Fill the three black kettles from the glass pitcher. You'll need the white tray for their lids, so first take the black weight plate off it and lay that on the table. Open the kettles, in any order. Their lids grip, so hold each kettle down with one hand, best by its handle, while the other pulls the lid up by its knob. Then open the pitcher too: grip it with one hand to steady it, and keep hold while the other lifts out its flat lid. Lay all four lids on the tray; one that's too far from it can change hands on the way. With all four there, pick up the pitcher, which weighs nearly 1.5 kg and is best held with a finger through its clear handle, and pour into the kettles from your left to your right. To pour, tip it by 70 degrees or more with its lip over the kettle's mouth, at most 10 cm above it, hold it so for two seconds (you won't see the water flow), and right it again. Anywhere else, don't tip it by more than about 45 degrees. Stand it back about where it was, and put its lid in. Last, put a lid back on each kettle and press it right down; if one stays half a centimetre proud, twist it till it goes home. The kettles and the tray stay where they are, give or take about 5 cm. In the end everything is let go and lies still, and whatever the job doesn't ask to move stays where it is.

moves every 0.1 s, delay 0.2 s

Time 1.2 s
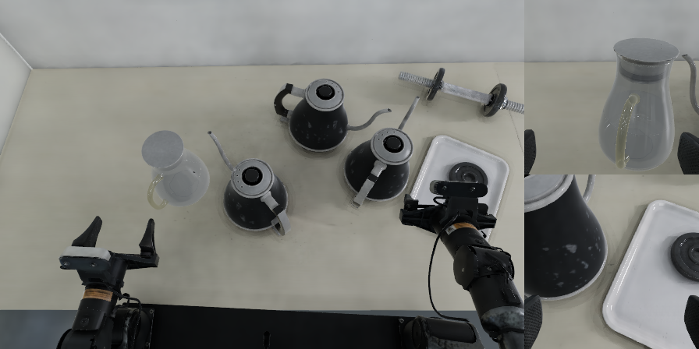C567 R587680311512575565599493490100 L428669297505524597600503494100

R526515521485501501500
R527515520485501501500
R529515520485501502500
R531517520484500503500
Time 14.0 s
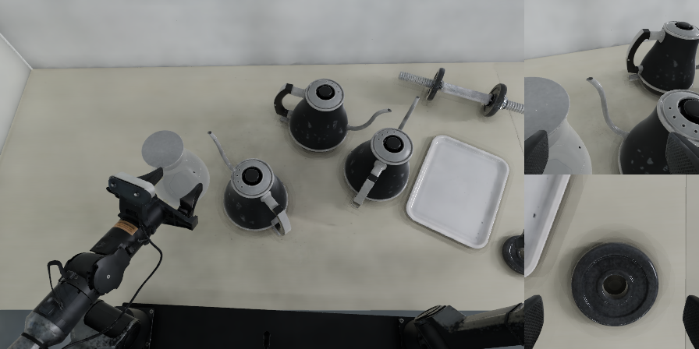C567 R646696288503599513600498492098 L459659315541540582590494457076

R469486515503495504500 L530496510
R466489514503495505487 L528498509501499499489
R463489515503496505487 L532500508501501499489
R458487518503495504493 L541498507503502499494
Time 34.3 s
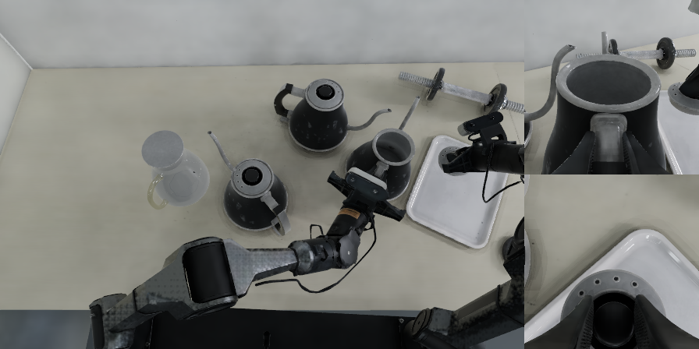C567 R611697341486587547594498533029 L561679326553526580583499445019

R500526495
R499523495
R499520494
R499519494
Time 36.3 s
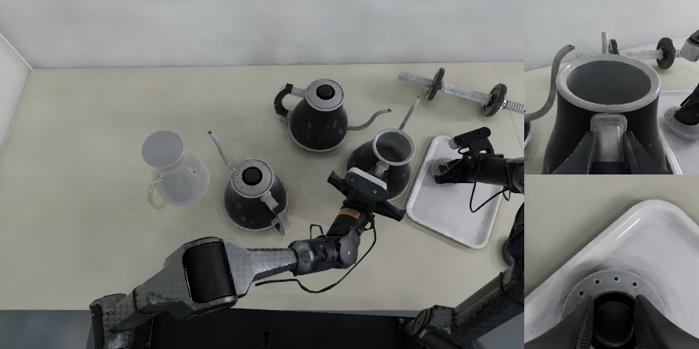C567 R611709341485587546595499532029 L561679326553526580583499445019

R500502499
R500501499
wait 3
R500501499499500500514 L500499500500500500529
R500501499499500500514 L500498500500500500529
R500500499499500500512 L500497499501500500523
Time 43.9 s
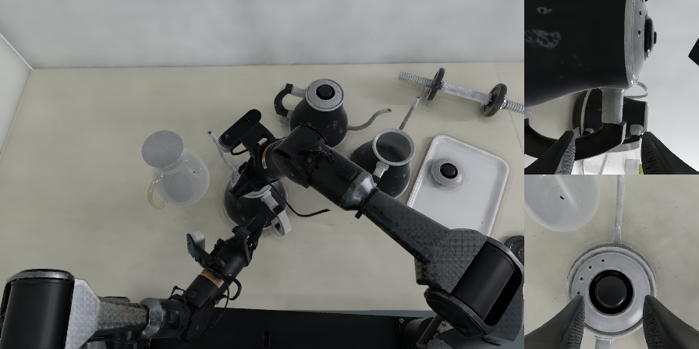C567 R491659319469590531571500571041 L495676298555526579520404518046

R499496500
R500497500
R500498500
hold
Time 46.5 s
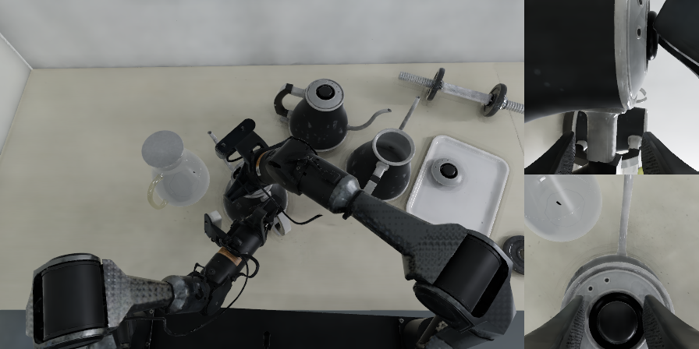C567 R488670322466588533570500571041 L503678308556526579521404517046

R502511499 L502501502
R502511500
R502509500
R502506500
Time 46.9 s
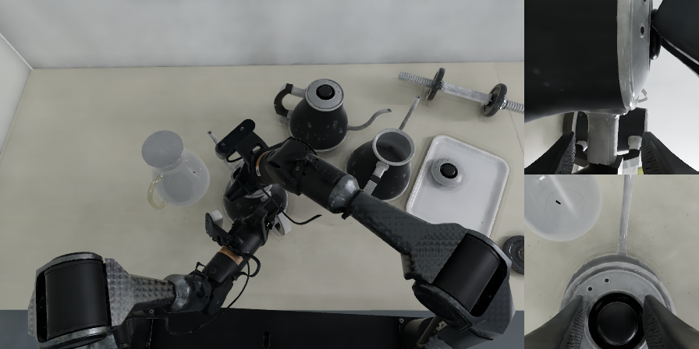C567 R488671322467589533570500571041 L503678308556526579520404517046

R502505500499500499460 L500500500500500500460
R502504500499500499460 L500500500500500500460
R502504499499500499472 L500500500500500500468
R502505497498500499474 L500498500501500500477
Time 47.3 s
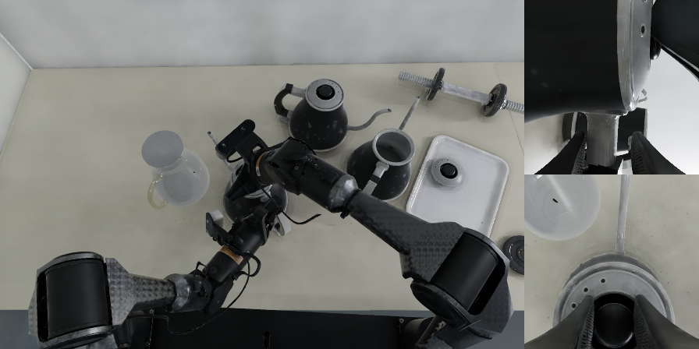C567 R488671323467588534570500571026 L503679308556526579520404518023

R502505497498500499475 L500498500501500500477
R503507496498500498483 L500498500501500500477
R504507495498500497500
R504507495498500497500
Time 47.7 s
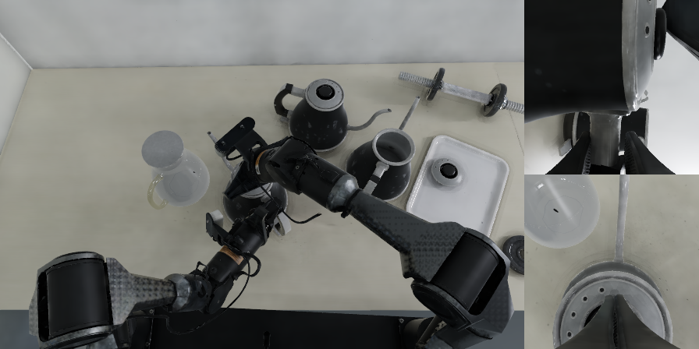C567 R487670324465587535571500571000 L503679308556526579520404518023

R504506496498500497500
R504504496498500498500 L499501500
R504502496498500498500 L499503501
R504498496498500498500 L499502501
R504495496498500498500 L499502500
R504491497 L499502500
R503488497 L498502501
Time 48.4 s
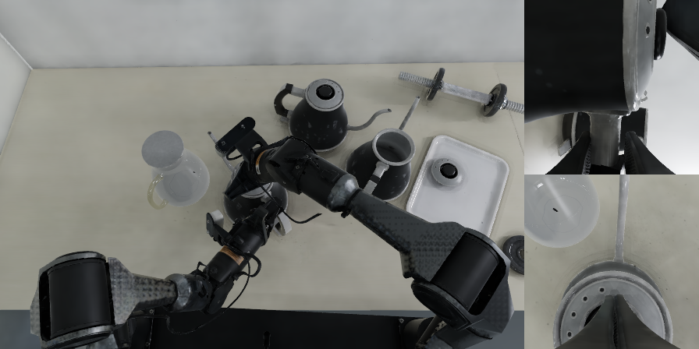C567 R488670323466587535571500571000 L504679308556526579520404517023

R502481498 L498502501
R500477499 L497502501
R498475500 L497502502
R494471504503499504500 L497502501
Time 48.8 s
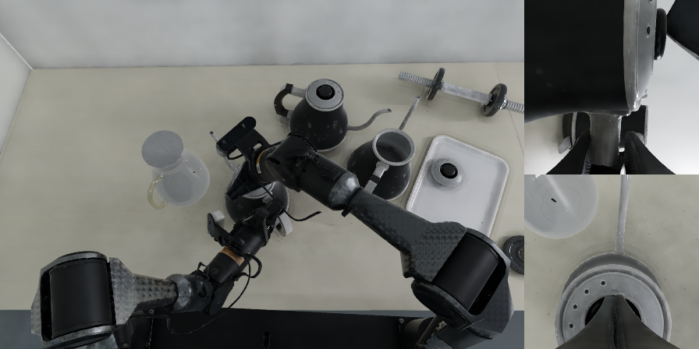C567 R490670321471591530571499570000 L504679308557525578520403517023

R490469507505499506500 L498502501
R488466509506499507500 L498502501
R488465509507500508500 L498502500
R488465509507499508500 L498502500
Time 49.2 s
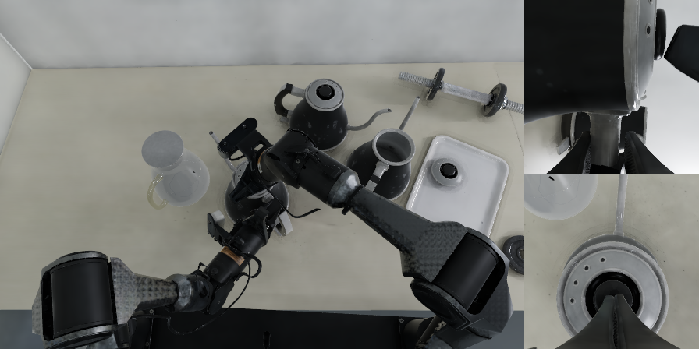C567 R492668320474593527571499571000 L504679308557525579519403517023

R488466509507500508500 L499502500
R488467509507500508500
R488470510507500508500
R488472509507499508500
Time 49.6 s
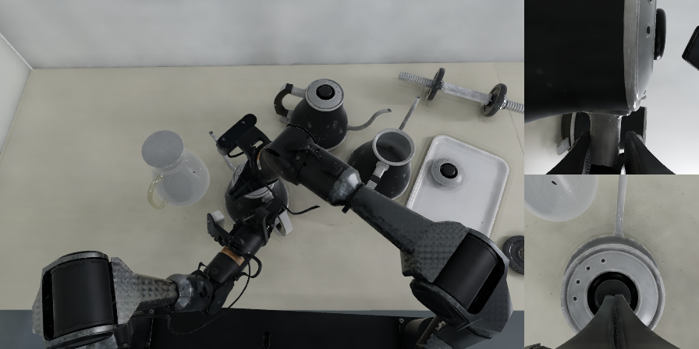C567 R492665320474593527571499571000 L504679308557525579519403517023

R488473509507499508500
R488474509507500508500
R488474509507500508500
R490478508506500507500
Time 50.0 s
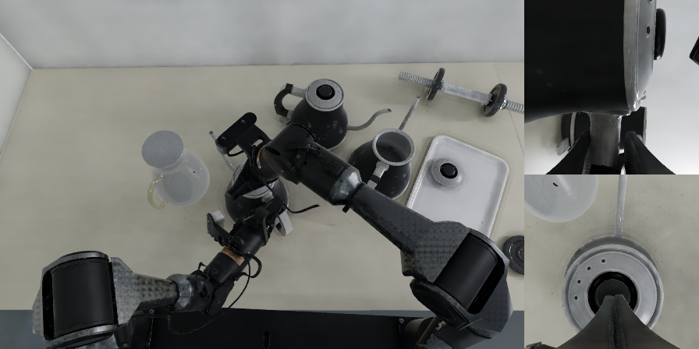C567 R491664320474592527571499571000 L504679308557525579519403517023

R492483506505500506500
R495488503503500504500
R498492501502500503500
R499496500
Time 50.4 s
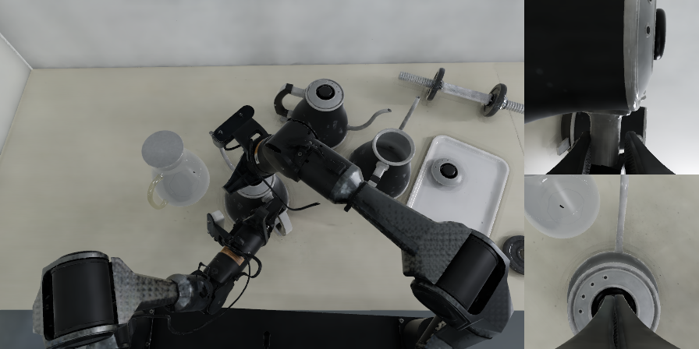C567 R489660322469590531571500571000 L504679308557525579519403517023

hold
R501502499
R501503499
R501503499
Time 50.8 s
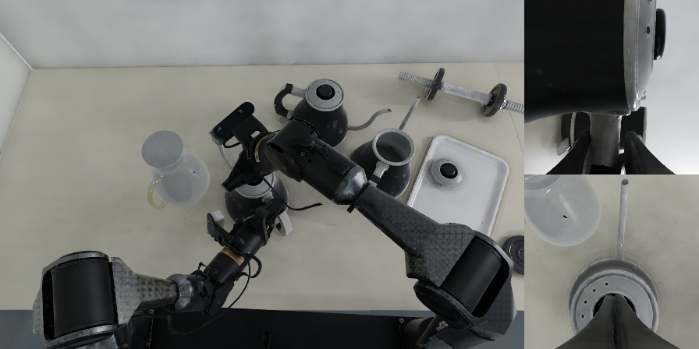C567 R489658322468589533571500571000 L504679308557525579520403516023

R501503499
R501502500
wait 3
R501500500500500499540
R501500500500500499540
R500500500500500499530
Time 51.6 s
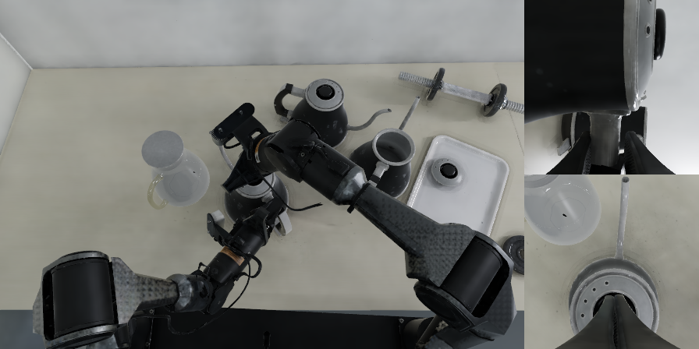C567 R489659322468589533571500571020 L504679308557525579520403516023

R500500500500500500510
R502498498
R503497496
R505498494
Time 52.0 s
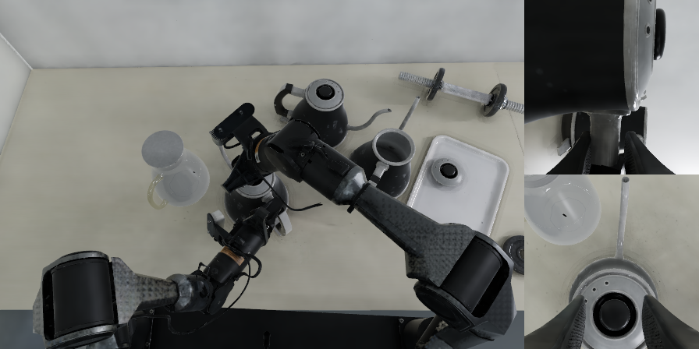C567 R489659322468589533571500571040 L504679308557525579520403516023

R507500493
R507502493
R505501495
R502500498
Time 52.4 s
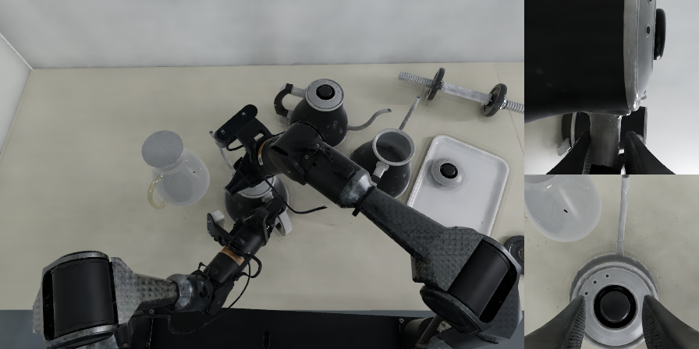C567 R491658320468589532571500571040 L504679308557525579520403516023

hold
hold
hold
R499503501
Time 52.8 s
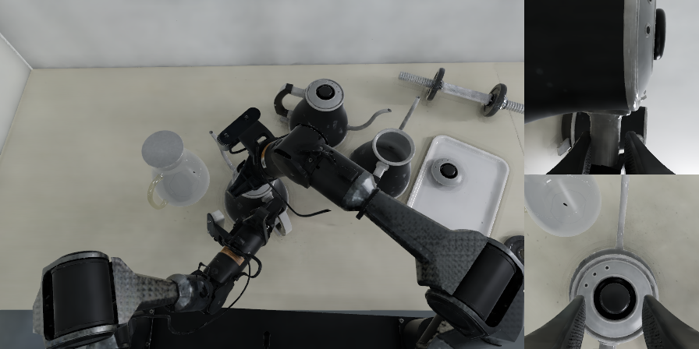C567 R491659320468589532571500571040 L504679308557525579520403516023

R499507501
R498517503
R497525504
R496527505
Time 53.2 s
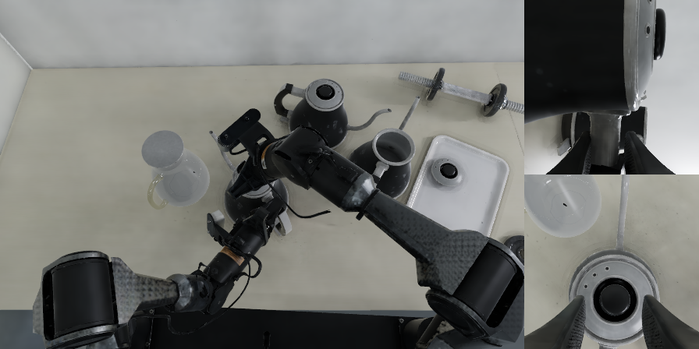C567 R491660320468589532571500571040 L504679308557525579520403516023

R496527506
R496525506
R497522505
R497519504
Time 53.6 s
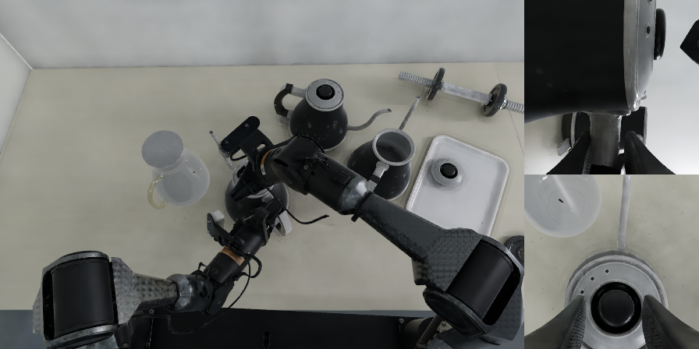C567 R490667321467588533570500571040 L504679308557525579520403516023

R498517503
R499513503
R500510502
R500507502
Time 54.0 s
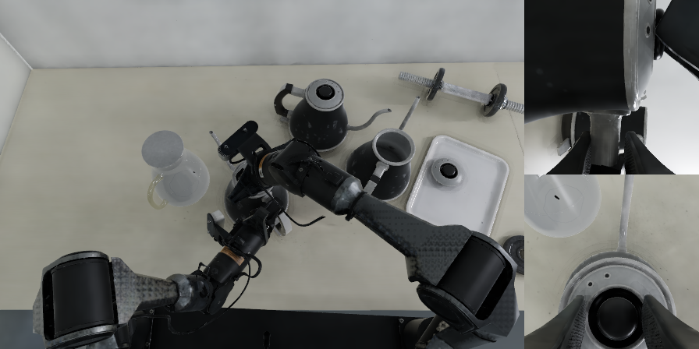C567 R489671321467588533570500571040 L504679308557525579520403516023

R500507501
R500507501
R500507501
R501506501
R501506501
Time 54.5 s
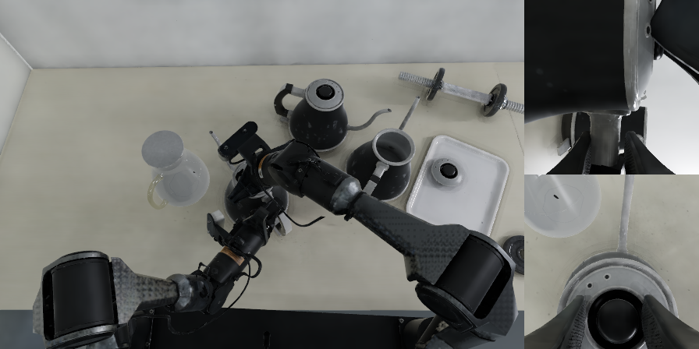C567 R489671321466588533570500571040 L504679308556525579520403516023

R501505500499500498460
R501505500499500498460
R501505499498500499472
R501504499498500499472
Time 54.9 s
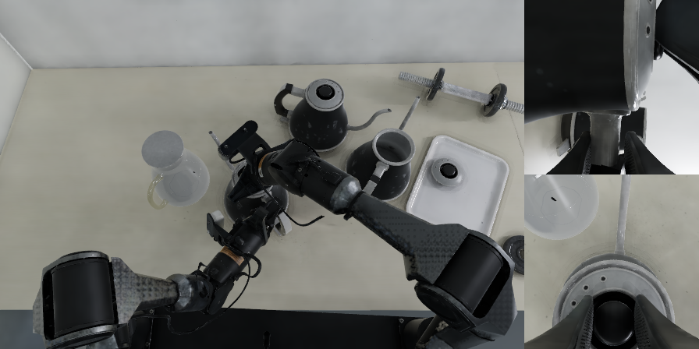C567 R489671322467588534570499571029 L504679308556525579519403516023

R501504498499500499472
R501503499
R501502499
R501501499
R501500498
R501498498
R501496499
R501494499
R501493499
R501491498
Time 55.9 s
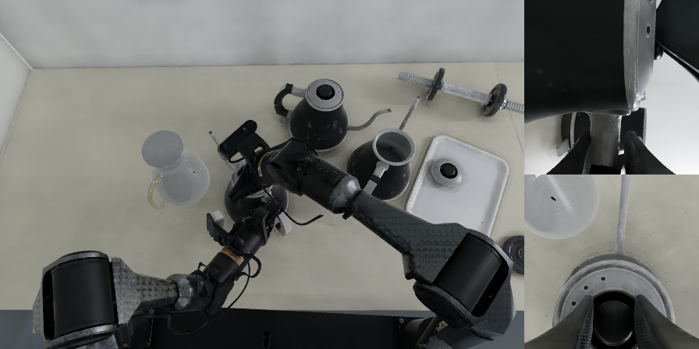C567 R489671322467588533570499571029 L504679308556525579519403516023

R501489498
R501487498
R501485499
R501477499
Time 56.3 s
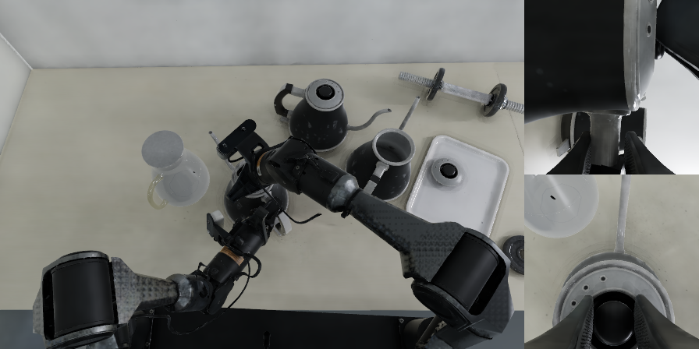C567 R489671322468589533570499571029 L504679308556525579519403516023

R501469499
R501460499
R501452499502500503490
R501454499503499504490
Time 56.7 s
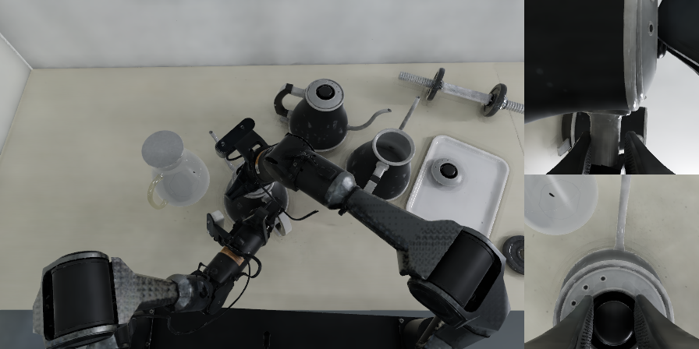C567 R489671322471591530571499570029 L504679308557525579521403515023

R500458499505498505490 L498499502498498497490
R499467500505499505490 L498500502498498497490
R498474500505499505490
R498475501504499505490
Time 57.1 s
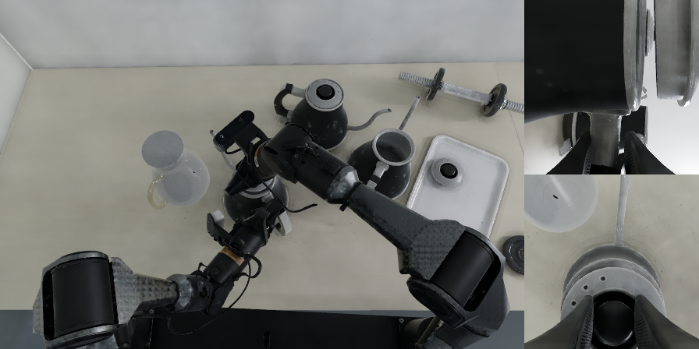C567 R490665322472592529571499570029 L504679308556525579520403516023

R498475501504499505490
R498479501504499505490
R498486500503500503490
R499494500
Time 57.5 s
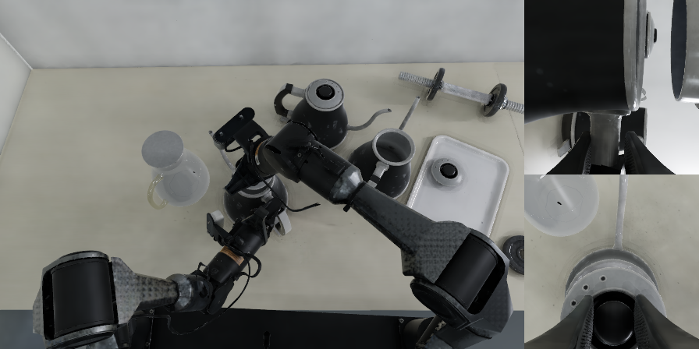C567 R490661322469590531571499571029 L504679308556525579520403516023

R499498501
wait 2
R504499502
R509498504
R523498507499501499490
R535499511498502498490
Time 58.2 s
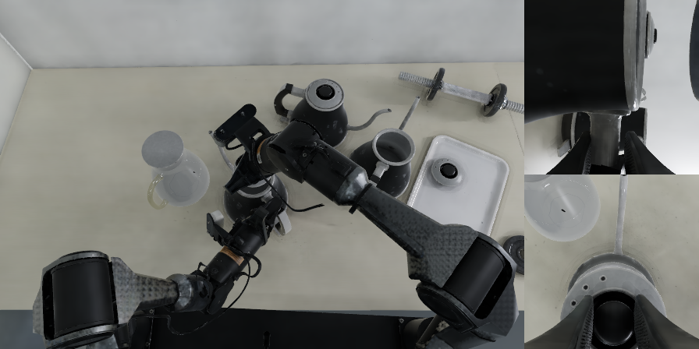C567 R491658322468589533571499571029 L504679308556525579520403516023

R531502508498502498490
R534504506498502497490
R538504506497502497490
R544504508496502497490
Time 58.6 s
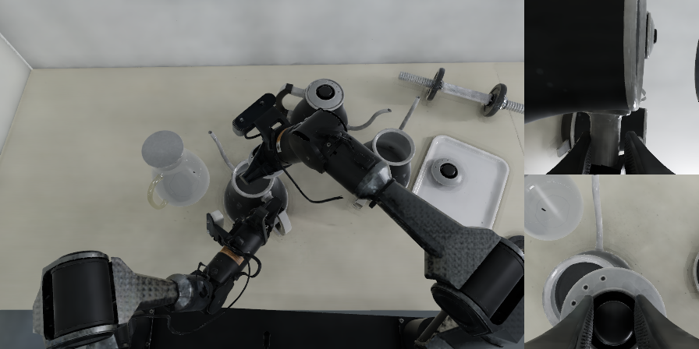C567 R499656325469589534572499569029 L504679308556525579519403516023

R534504505497501497490
R534504504497501497490
R538504504497501497490
R544504505496502497490
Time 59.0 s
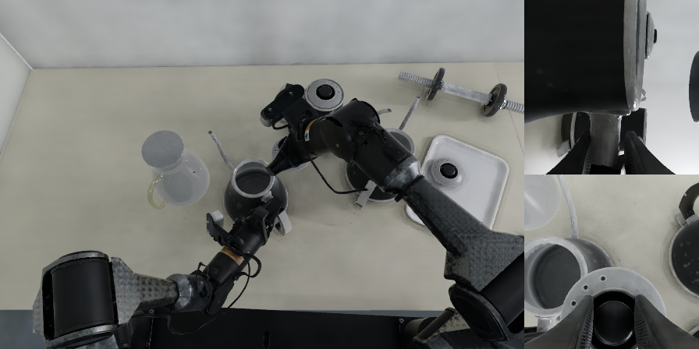C567 R511655328470589534574499567029 L504679308556525579519403516023

R535505503496502497490
R535505503496502497490
R538506503496502497490
R544505504496502497490
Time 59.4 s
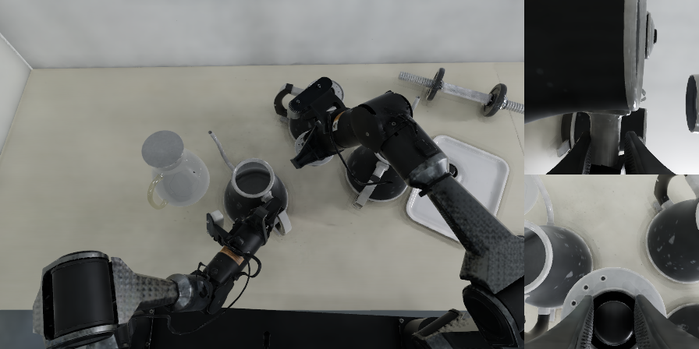C567 R522654331473590534576499565029 L504679308556525579519403516023

R535505502497501498490
R534506501497501498490
R537506501497501498490
R543506503497502498490
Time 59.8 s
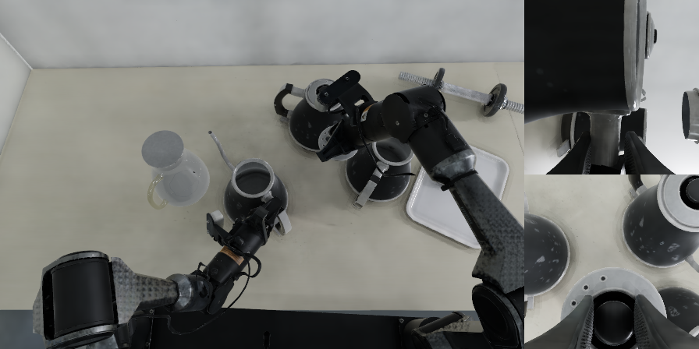C567 R534653333475591534578498563029 L504679308556525579519403516023

R534506501497501498490
R533507500497501498490
R536508500497502499490
R543509502497503499490
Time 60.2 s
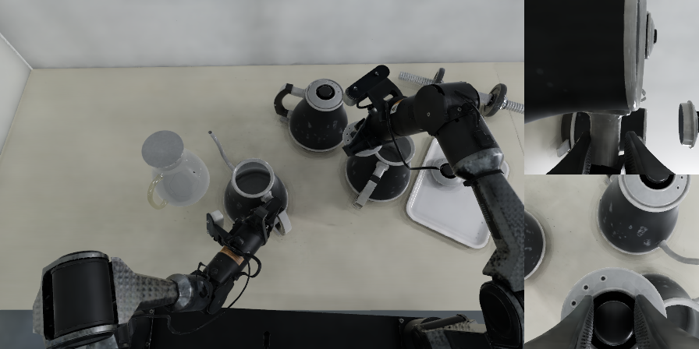C567 R546653335477591535579496561029 L504679308556525579519403516023

R532508500497502499490
R532509500497501499490
R535510500497501499490
R542511501497502499490
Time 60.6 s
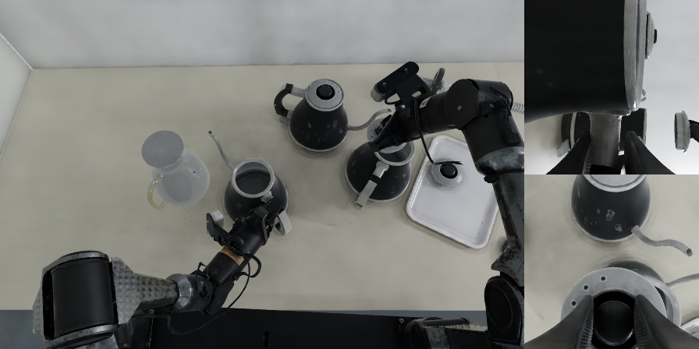C567 R560653337480591537582495558029 L504679308556525579519403516023

R532511499497502499490
R531514499497502500490
R534516500496502501490
R540517502496502501490
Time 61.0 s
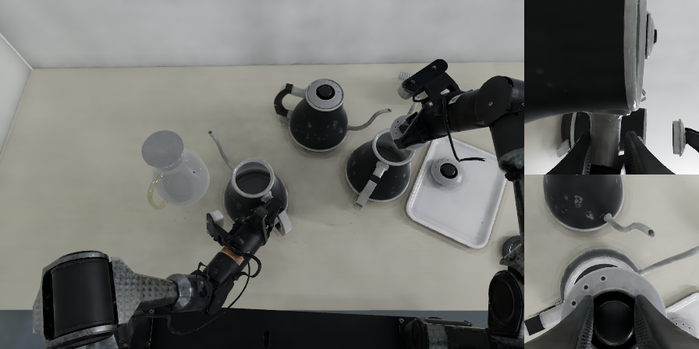C567 R570653338482590539583493555029 L504679308556525579519403516023

R531516502496501501490
R530517502496501501490
R532517502497501501490
R539519503497502501490
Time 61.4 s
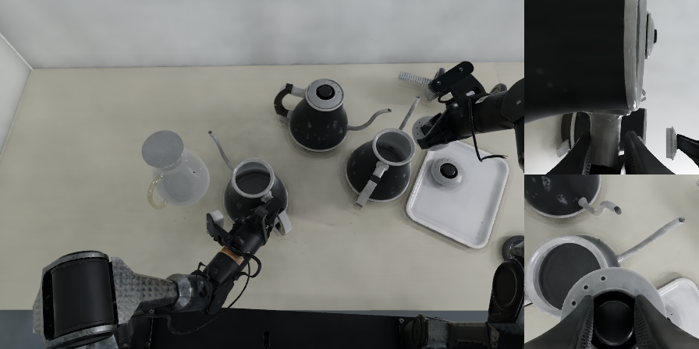C567 R582656339484591539585493553029 L504679308556525579519403516023

R530516502
R529519503
R530522504498501502490
R535527505498501502490
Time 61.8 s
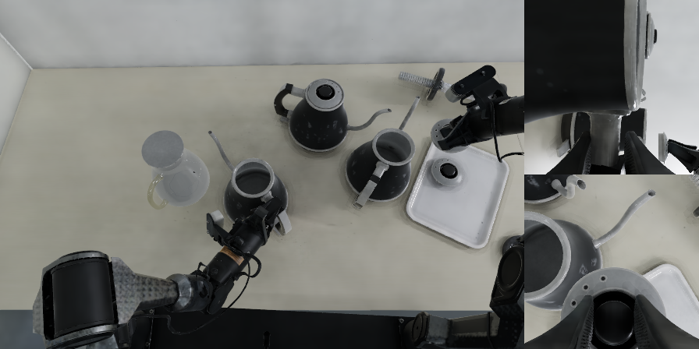C567 R593660340485591538586493551029 L504679308556525579519403516023

R528522504
R527523504500501502490
R529526504500502502490
R534531505499502502490
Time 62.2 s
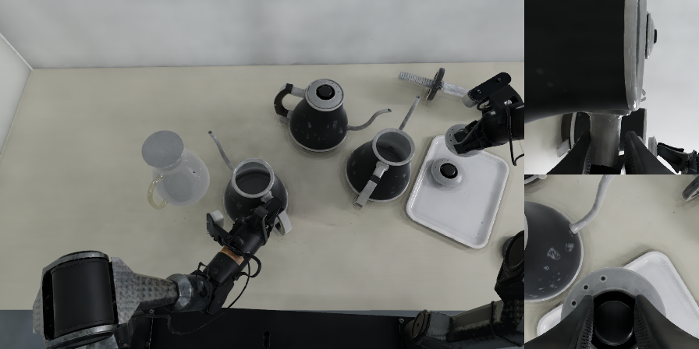C567 R604667340484591538587494550029 L504679308556525579519403516023

R526527503498502502490
R525528502
R527529503500502502490
R532532503
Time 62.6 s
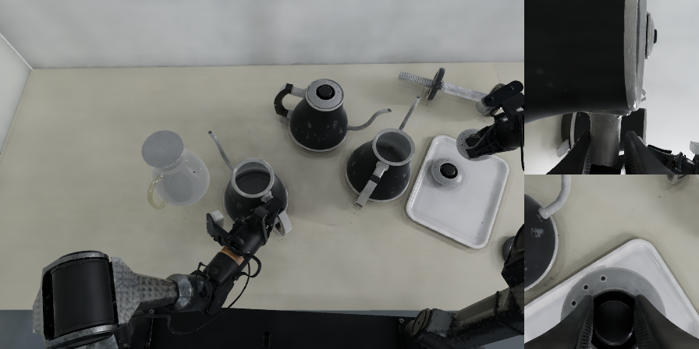C567 R612674341484591537588496548029 L504679308556525579519403516023

R525527502
R524528502499502502490
R525530502499502502490
R530535502499502502490
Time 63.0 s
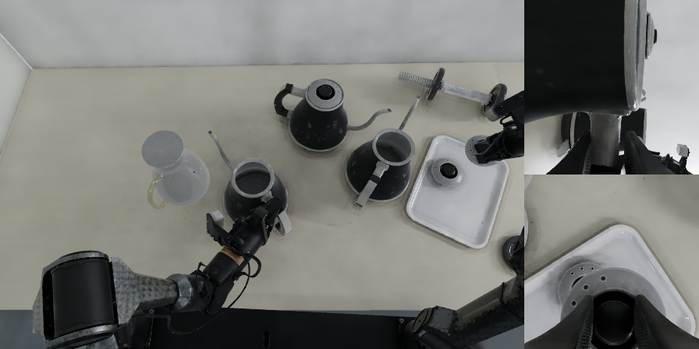C567 R621682341484591538588496547029 L504679308556525579519403516023

R523529501
R521531500500502502490
R518532501500502503490
R519534501500502503490
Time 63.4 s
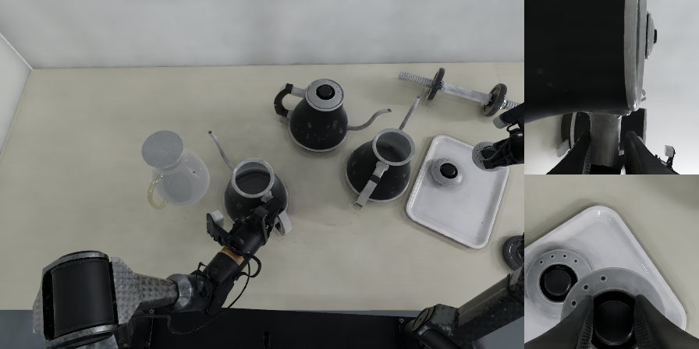C567 R629691342484591538589497545029 L504679308556525579519403516023

R516531500499502503490
R510527499
R504524499
R501521499
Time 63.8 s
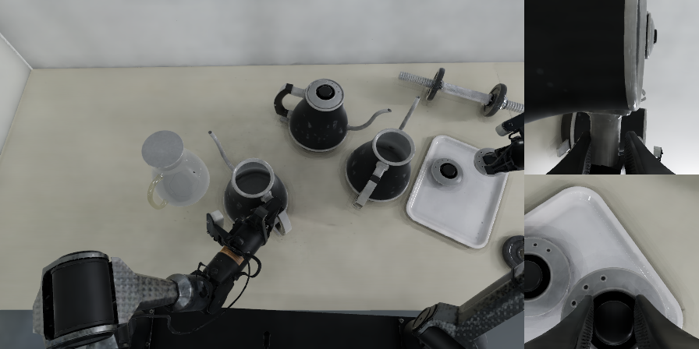C567 R634700342484591538590498543029 L504679308556525579519403516023

R500520498
R498520496
R497520495499501503490
R497519495498501503490
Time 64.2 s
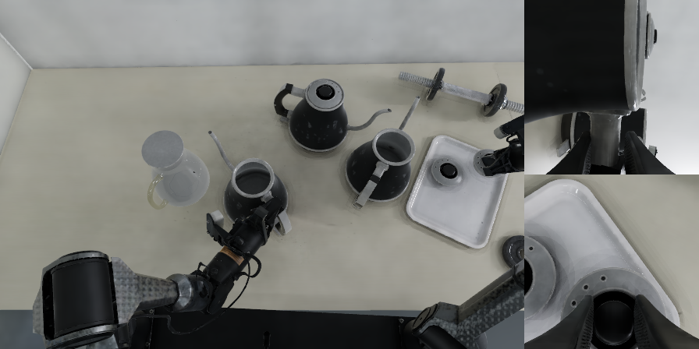C567 R635703343485590540590496543029 L504679308556525579519403516023

R497519495498501503490
R497518494498501503490
R497516494498500503490
R496513494498500503490
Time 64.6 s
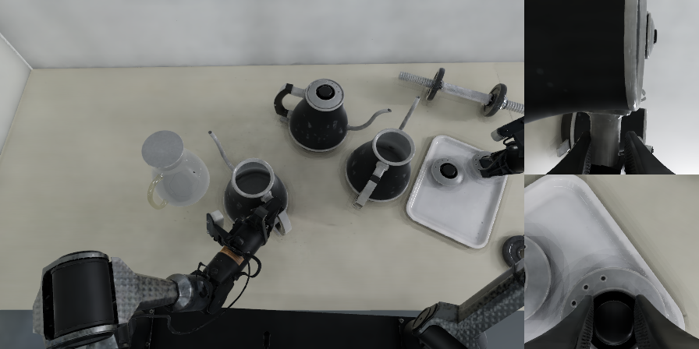C567 R635706343485590540590496542029 L504679308556525579519403516023

R497511494498500503490
R497510494498501503490
R497510494498501503490
R497510494498501503490
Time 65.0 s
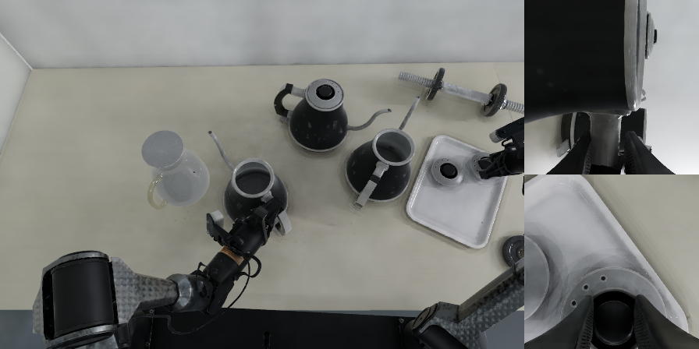C567 R635707343485590540590496543029 L504679308556525579519403516023

R497509495
R498506497
R499502499
hold
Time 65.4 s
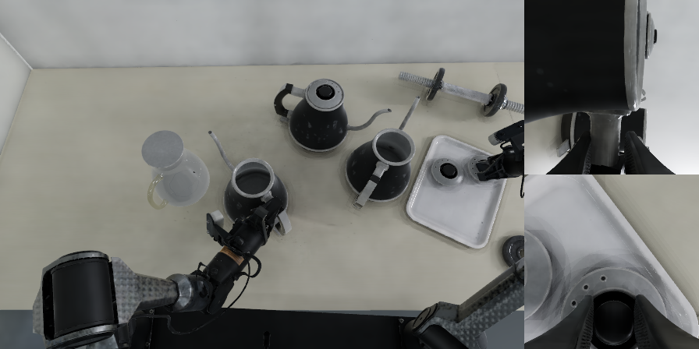C567 R635709342483590539591499542029 L504679308556525579519403516023

hold
R499501499500500500514 L500499500500500500525
R499501499500500500514 L500498500500500500525
R499501500500500500512 L500497500500500500519
R500499500 L500489502503499498500
R500494500 L501487503503499497500
